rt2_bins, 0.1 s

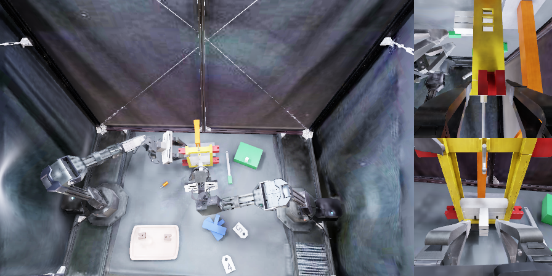R 148 8 106, 90 7 -43, 9 -100 3, 39. L 217 76 198, 7 -77 -64, 100 9 0, 42. Camera -241 -32 1236, 45 1 -89, 2 -100 0

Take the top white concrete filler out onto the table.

0 129 127 126 128 128 130 83 128 128 128 128 128 128 253
